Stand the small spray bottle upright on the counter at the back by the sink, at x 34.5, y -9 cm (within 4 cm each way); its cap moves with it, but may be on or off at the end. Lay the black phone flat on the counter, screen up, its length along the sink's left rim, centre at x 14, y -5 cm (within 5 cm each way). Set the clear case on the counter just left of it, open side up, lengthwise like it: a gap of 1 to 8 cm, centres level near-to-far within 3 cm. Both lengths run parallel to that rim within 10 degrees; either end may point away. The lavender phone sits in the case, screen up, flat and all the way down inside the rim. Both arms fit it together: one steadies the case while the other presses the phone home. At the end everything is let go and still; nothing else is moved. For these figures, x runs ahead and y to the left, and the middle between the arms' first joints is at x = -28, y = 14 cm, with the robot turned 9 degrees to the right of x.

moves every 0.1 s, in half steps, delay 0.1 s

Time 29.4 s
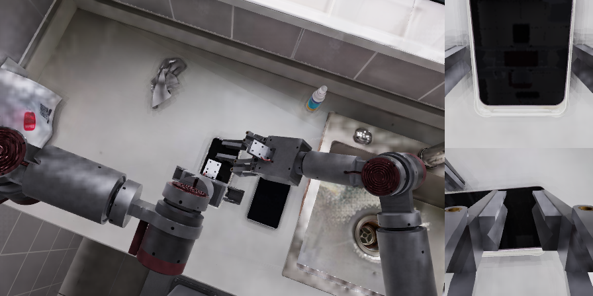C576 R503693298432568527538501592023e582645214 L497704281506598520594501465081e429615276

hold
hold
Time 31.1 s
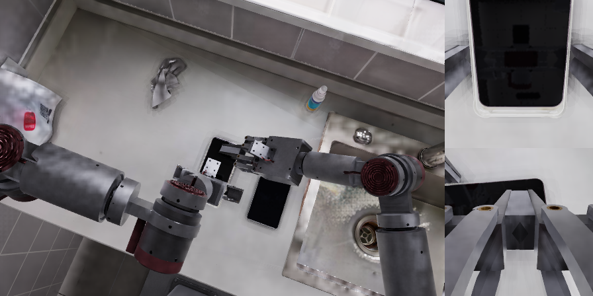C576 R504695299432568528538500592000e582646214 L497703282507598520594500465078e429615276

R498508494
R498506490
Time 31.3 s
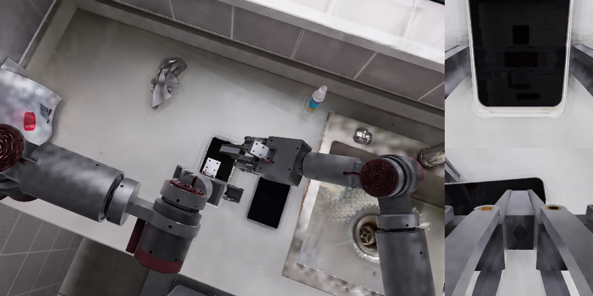C576 R504695299432568528538500592000e582646213 L497703282507598520594500465078e429615277

R497504486
R496504484e491514486
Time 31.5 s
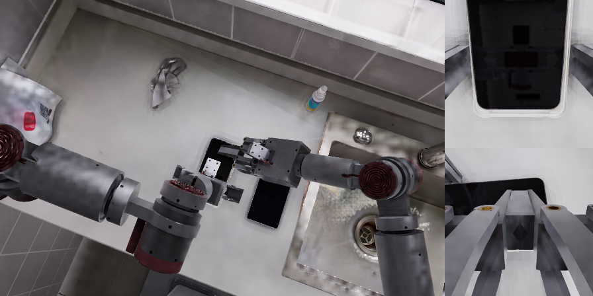C576 R503695298432568529538500592000e582647213 L497703282507598520594500465078e429615277

R495506485e489514487
R495504491
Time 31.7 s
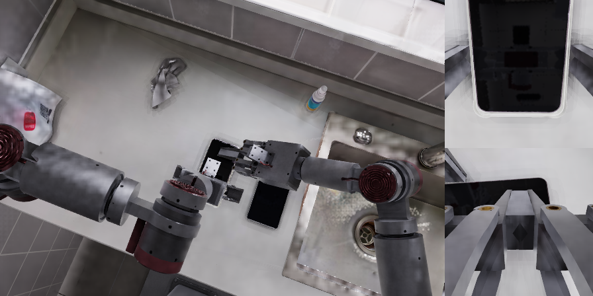C576 R503695297432568529539499592000e582648211 L497703282507598520594500465078e429615277

R501504496
hold
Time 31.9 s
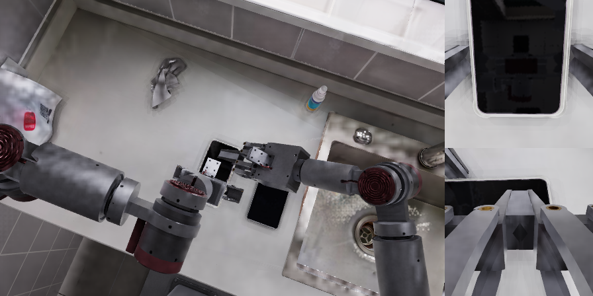C576 R503696296433568529539500592000e581649211 L497703282507598520594500465078e429615277

hold
R499506498
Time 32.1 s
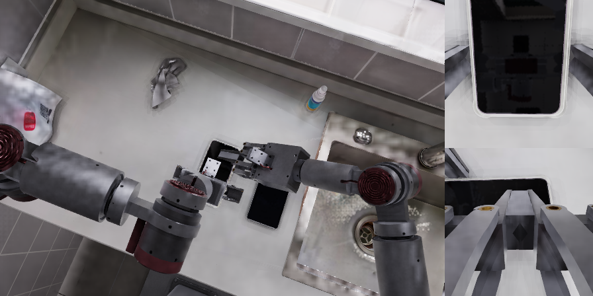C576 R503696296433568528539500592000e581649211 L497703282507598520594500465078e429615277

R499512498
R500508500
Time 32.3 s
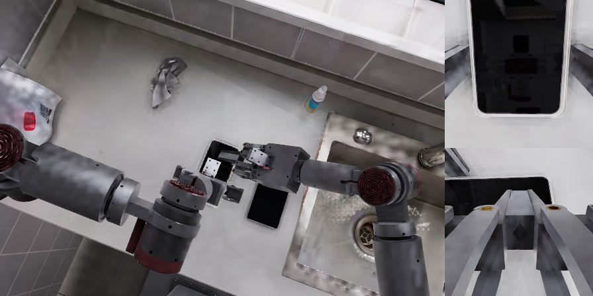C576 R503697295432568528539500592000e581649211 L497703282507598520594500465078e429615277

hold
hold
